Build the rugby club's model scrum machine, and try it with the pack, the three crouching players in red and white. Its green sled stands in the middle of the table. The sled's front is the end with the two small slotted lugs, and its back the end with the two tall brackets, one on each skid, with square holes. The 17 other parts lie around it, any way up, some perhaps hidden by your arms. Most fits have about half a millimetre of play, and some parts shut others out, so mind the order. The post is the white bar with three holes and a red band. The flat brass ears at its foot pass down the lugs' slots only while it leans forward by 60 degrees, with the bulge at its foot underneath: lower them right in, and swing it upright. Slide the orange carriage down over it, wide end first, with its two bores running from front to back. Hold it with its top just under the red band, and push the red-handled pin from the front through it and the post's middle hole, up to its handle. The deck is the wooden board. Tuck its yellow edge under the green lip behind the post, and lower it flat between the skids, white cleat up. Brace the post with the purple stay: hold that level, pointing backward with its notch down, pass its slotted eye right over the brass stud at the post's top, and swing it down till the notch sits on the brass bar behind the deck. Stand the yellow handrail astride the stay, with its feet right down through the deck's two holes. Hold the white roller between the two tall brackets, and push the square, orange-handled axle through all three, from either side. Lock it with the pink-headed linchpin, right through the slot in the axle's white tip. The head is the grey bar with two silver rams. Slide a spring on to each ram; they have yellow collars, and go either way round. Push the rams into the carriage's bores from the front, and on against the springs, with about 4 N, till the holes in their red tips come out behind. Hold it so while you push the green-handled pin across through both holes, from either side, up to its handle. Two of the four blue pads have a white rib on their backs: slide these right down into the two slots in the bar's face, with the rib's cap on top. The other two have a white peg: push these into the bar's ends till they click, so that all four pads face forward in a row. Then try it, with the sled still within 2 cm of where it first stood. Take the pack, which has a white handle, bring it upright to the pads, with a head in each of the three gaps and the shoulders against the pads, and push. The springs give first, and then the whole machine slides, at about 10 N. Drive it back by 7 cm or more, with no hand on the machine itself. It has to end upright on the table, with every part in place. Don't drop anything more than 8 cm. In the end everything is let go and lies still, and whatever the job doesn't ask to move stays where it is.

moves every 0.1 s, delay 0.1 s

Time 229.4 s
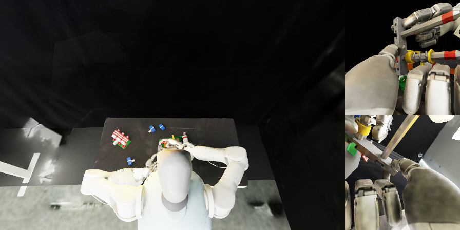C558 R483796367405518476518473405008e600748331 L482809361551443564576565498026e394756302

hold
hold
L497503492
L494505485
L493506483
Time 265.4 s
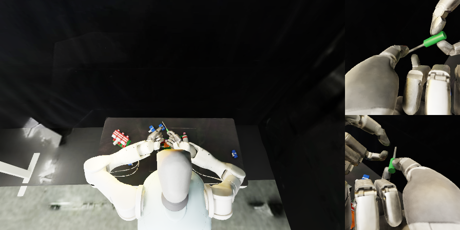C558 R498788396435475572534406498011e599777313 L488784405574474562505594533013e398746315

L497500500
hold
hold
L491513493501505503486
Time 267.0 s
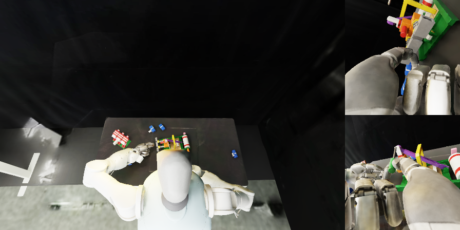C558 R506813359459473587588463530011e608783283 L470825386599500517492589545000e397749312

R502535489489514506493
R500522502494509504493
R497512511497504501493
R498504509
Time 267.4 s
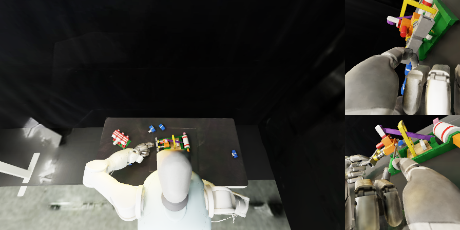C558 R507826356475482595594474520011e602789277 L470825386599500517492589545000e396749311

hold
hold
hold
L505502502
L509503503
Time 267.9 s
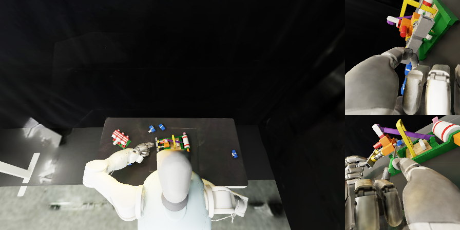C558 R507826358476483596595474519011e601790277 L470825386599500517492589546000e397749312

L509501502
L506500501
L503500501
hold
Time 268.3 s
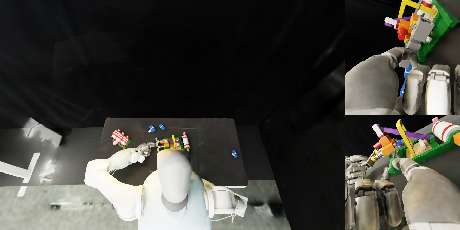C558 R507826358476483596595474519011e601790277 L473826387599500517492589546000e398750313

hold
hold
hold
hold
L501500500
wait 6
L501500500
hold
L501500500
hold
hold
hold
hold
L501500500
hold
L501500501
hold
hold
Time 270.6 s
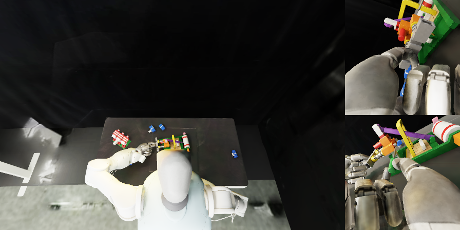C558 R507826358476483596595474519011e601790277 L474826387599500517492589546000e398750313

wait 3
L501500500
L502499500
L502499500
L503500500
L503500500
L502499500
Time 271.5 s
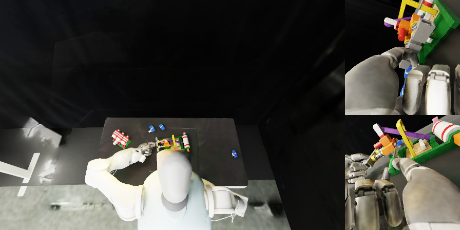C558 R507826358476483596595474519011e601790277 L474826387598500518492589546000e398750314

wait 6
L501500500
L502500500
hold
hold
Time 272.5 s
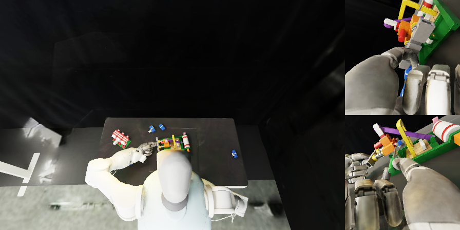C558 R507826358476483596595474519011e601790277 L475826387599500517492589546000e399751314

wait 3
L501500500
L502500501
L503500501
L502500500
hold
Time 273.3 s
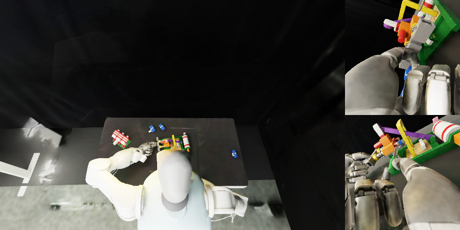C558 R507826358476483596595474519011e601790277 L476826388599500517492589546000e399751314

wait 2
R499499503
R498497506499500500493
R498498508
R498499508
